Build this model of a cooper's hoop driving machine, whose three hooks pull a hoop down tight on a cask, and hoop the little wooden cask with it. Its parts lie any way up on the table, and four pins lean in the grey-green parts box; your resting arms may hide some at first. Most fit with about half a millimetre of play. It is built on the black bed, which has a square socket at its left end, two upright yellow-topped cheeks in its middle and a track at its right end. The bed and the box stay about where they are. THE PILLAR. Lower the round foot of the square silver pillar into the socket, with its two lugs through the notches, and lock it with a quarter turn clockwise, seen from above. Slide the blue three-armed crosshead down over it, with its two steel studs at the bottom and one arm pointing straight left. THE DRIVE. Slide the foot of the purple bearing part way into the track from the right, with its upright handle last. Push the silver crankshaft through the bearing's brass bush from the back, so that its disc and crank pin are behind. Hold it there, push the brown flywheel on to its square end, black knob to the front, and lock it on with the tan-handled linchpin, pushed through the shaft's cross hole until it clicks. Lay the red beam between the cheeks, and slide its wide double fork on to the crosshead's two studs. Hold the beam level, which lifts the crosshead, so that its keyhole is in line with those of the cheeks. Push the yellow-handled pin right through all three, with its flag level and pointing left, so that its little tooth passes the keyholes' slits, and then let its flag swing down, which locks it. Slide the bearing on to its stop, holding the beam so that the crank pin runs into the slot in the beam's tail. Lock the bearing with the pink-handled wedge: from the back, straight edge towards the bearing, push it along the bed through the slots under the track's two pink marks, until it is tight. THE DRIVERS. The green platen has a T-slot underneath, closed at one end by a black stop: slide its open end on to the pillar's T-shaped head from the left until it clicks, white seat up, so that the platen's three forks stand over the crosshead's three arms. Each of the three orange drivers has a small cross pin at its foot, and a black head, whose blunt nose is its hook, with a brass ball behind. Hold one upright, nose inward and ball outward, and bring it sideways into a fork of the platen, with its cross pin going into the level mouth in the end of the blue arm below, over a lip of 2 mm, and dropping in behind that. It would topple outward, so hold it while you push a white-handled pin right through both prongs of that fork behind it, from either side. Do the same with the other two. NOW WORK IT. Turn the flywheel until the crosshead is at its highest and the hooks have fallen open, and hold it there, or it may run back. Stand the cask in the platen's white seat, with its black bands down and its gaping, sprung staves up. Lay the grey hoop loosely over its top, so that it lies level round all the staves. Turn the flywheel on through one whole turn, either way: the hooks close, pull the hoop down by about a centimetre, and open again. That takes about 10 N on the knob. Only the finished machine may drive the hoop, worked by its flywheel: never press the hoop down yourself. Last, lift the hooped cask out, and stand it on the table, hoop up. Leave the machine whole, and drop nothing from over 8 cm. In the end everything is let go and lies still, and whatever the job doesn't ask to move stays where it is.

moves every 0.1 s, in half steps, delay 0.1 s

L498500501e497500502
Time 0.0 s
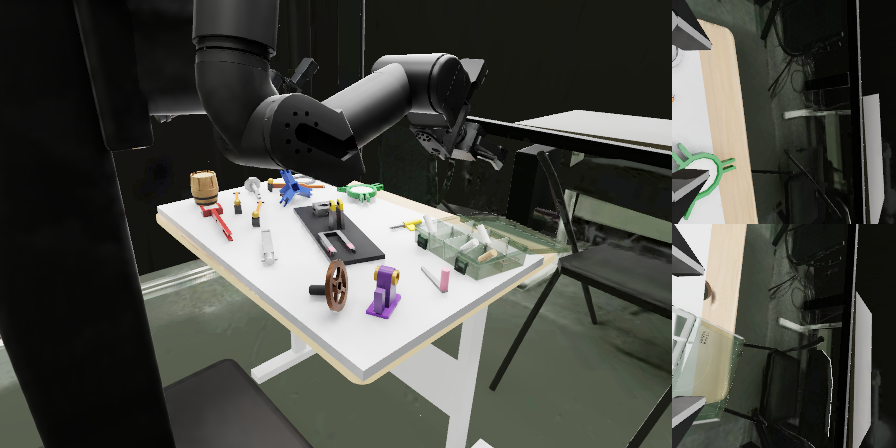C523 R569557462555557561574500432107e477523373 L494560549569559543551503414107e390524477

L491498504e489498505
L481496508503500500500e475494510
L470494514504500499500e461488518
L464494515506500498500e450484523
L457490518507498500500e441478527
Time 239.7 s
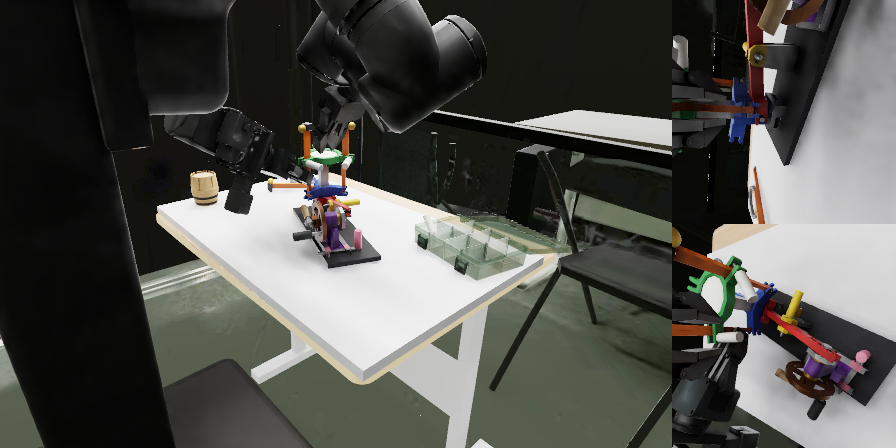C523 R492550473463586536430500428026e519511377 L481571483557554562426501567019e397516510

Re507496500 L491498494e501498504
Re507496500 L496502501e510496510
Re504498499 Le516494513
Re503498500 Le519494513
Re502498499 Le522494514
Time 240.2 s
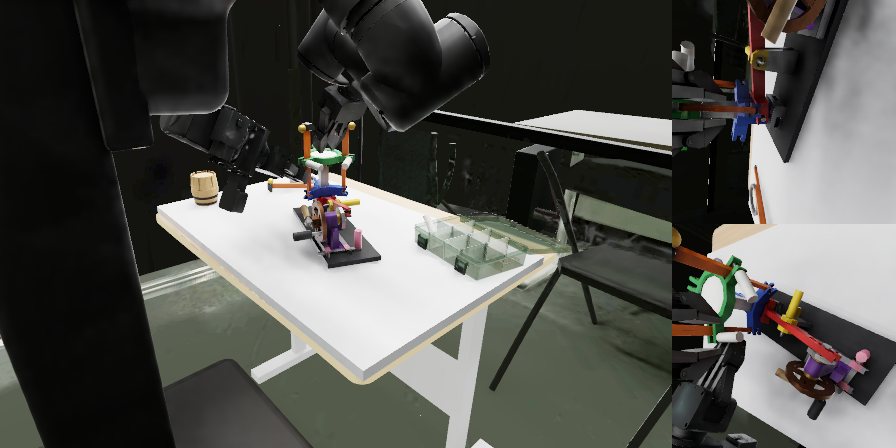C523 R492550473463585536430500428026e520510377 L480570481557554562426501567019e399516511

Re500500500 Le522494514
L494496495
Re500500500 L494496495e510496507
Re500500500 L497498495e516496508
Re500500500 Le522494511
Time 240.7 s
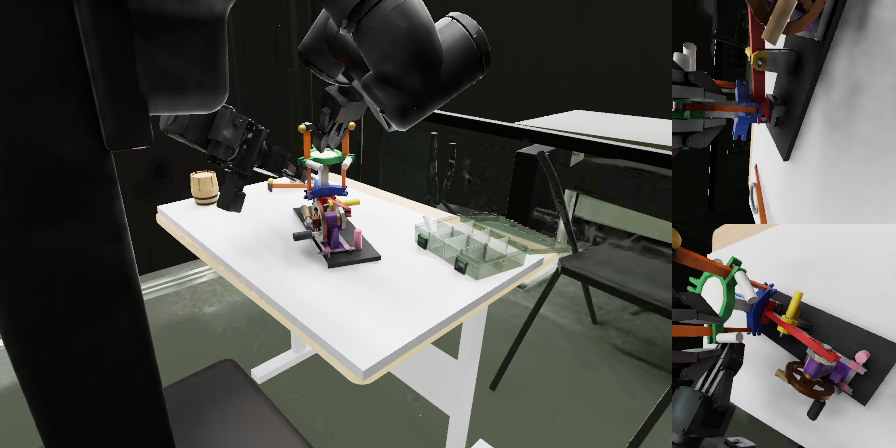C523 R492550473463586536430500428026e520510377 L479569481557554562426501567019e403515513

Re500500500 Le522492511
Re500500500 Le522492511
L495496496
Re500500500 L495496496e513496505
Re500500500 L498498497e519494506
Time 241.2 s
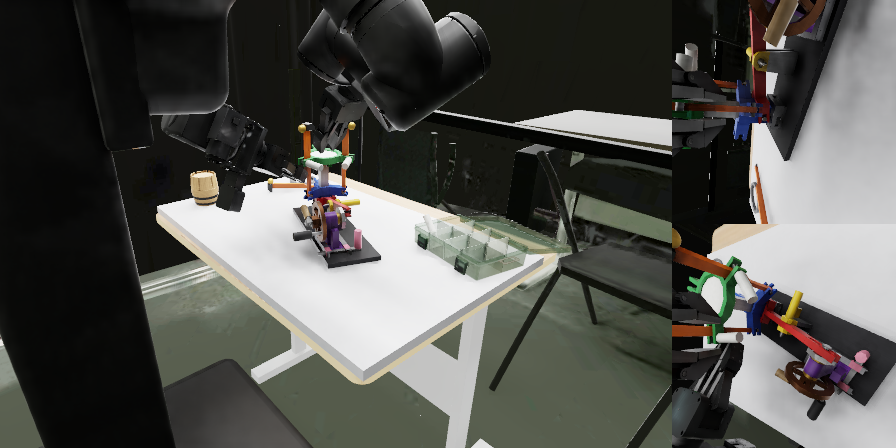C523 R492550473463586536430500428026e520510377 L478569480557554562426501567019e408513515

Re500500500 Le523492508
Re500500500 Le523492508
hold
hold
L497504502
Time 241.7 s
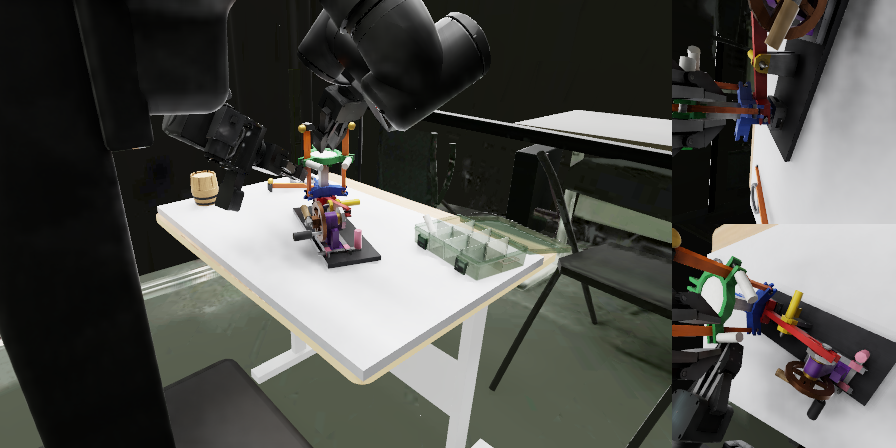C523 R492550473463586536430500428026e520510377 L478568480557554562426501567019e411512517

L497502502
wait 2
R511492495504486492500 L469504505497504507500
R521486488510472486500 L440504508494510512500
R520490491507482490500 L453504506497508510500e440490515
R517494493506486491500 L455502512497506510500e432488514
R518492495507480490500 L442502519494508512500
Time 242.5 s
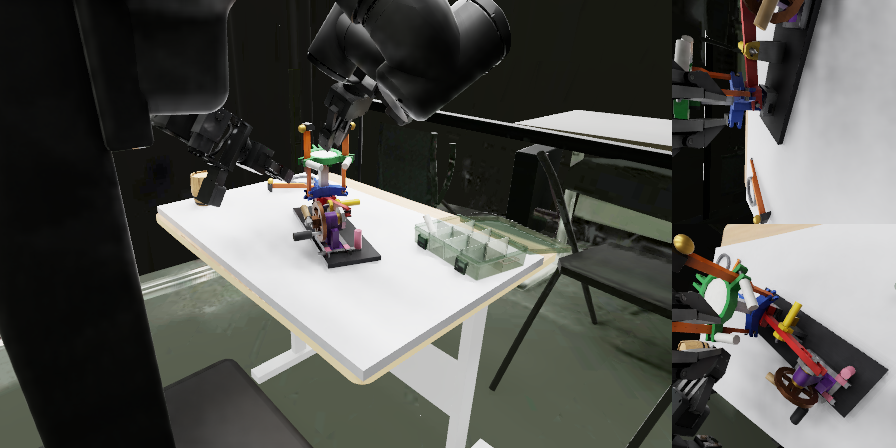C523 R495549471464586535439507421026e524507373 L471569481557558558429498571019e405510520

R523492491508478487500 L430504525495510513500
R523496491508480487507 L433504530495510513516
R526498492506480488507 L435502536495512513516e425446533
R526498492506480488505 L436502541495512513511e423438533
R519500496504488492500 L460502526497504510500
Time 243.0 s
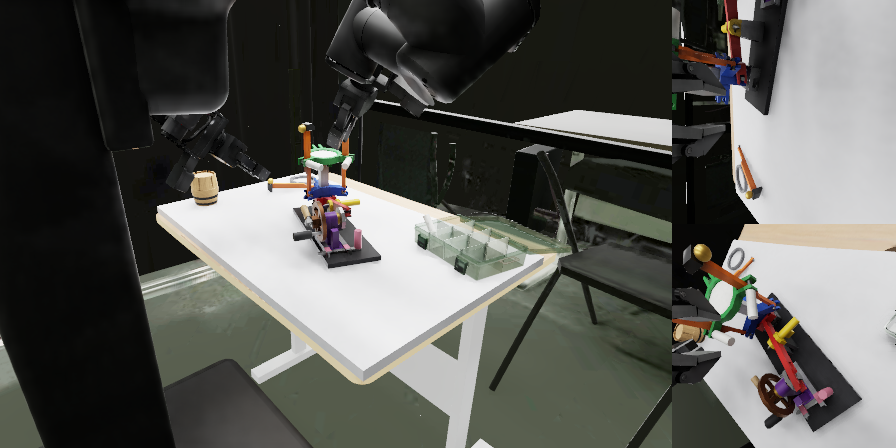C523 R499547469466587534459519411032e529501368 L454570488555568549438495578032e387498529

R519500496505488494500 L468502530497506507500
R521500495506482491500 L462502544494512509500
R530500494506480488500 L445504561495512513500
R519500496504488492500 L470498538497506507500
R519504496504488492500 L476502542500506507500
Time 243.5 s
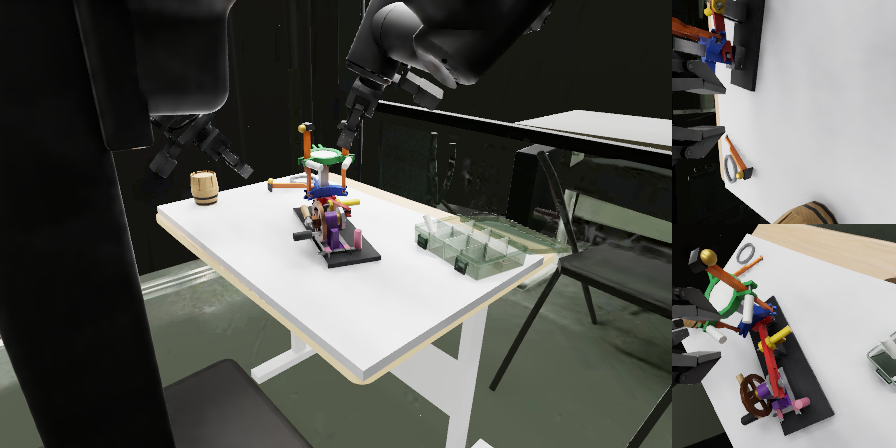C523 R504546467467588534475526407033e532496364 L444571498553574541445494583034e375483534

R519502496507482490500 L474506550494512509500
R530504494506480488500 L464506570495512511500
R530504494506480488500 L474506574497512510500
R529504496506480488500 L484510578497512510500
R528506495506478488500 L492508582497512510500
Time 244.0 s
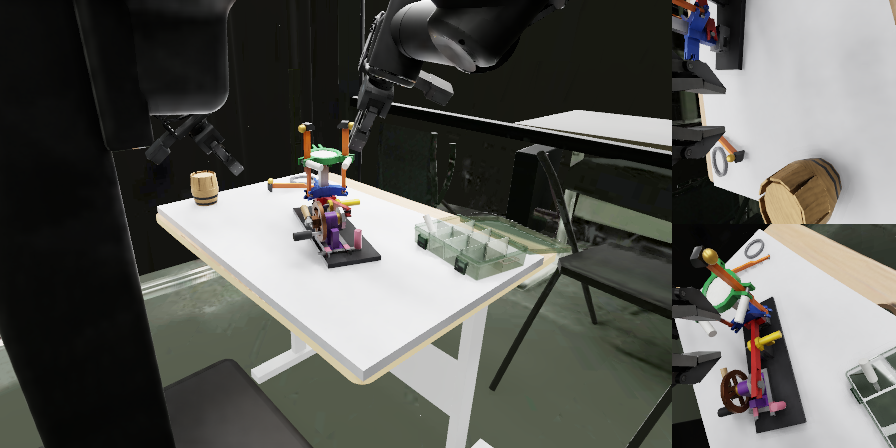C523 R508547466469589533494533406033e534491362 L437573511550581530455494589034e365468535

R528506495506478488500 L499512582497512510500
R528506495506480488500 L509514582496514508500
R527506496507478490500 L513516581497514507500
R528508495507478490500 L519520579497512507500
R531510495506478488500 L526524572495514506500
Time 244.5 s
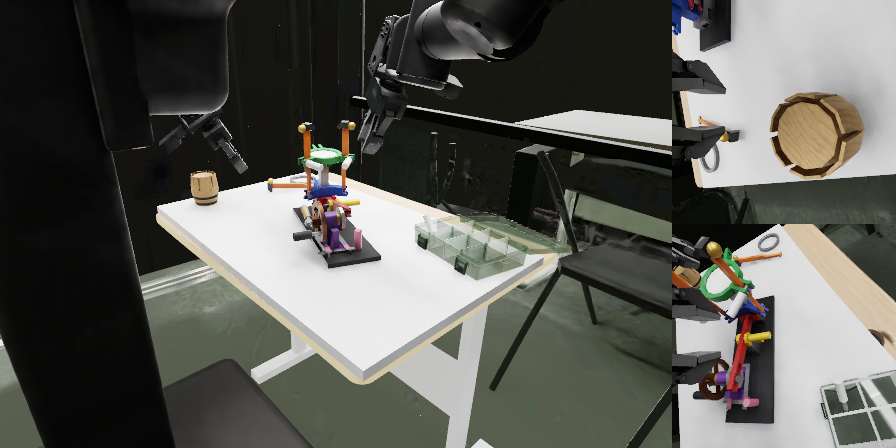C523 R513548464470590532515538409033e536488361 L437577527547586520466496594034e362462534

R527508496506480488500 L531524569496514505500
R531510495508476487500 L535526566496514505500
R535512495508470484500 L540530560495514506500
R528508498505482489500 L529516541498508504500
R523508498506480491500 L514502520
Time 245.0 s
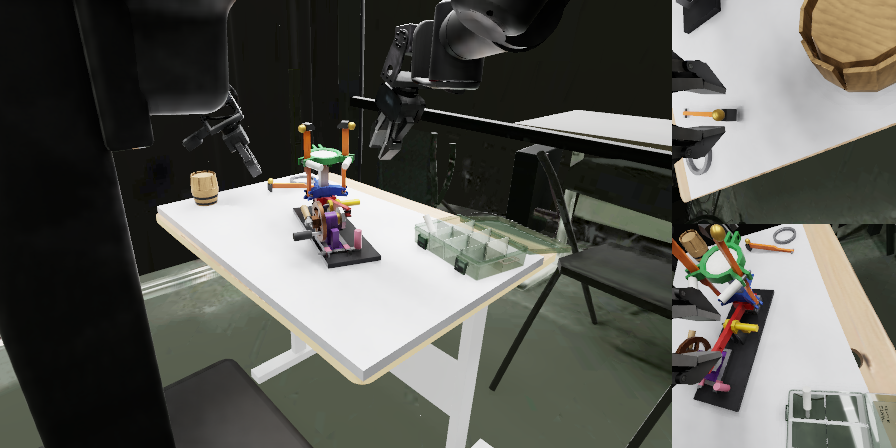C523 R521551462474591532541540418033e539485363 L444585543543590509480500598034e370466539

R525512497508470487500
R535514497507468485500
R533514499508466487500
R533516499508466484500
R533516499508466484500
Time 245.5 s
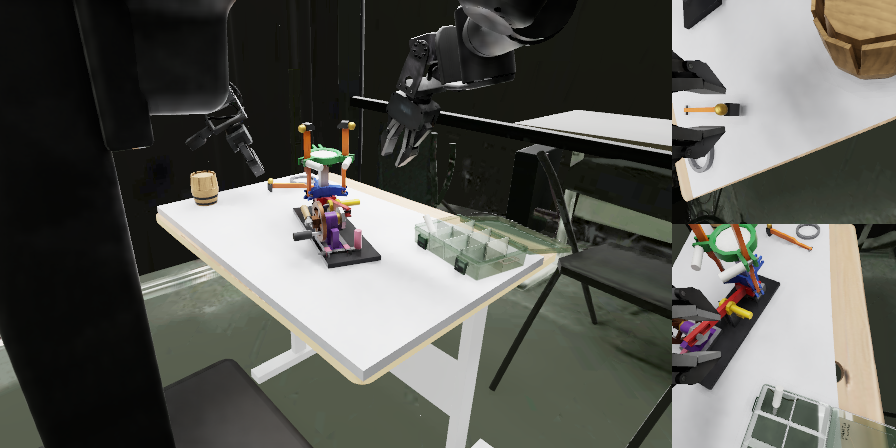C523 R527554461475592530564539434033e541483366 L445585544543590509480500598034e372466539

R530516501508466487500
R532516500507466485500
R530516501507466485500
R527516503508466487500
R526516502508466487500
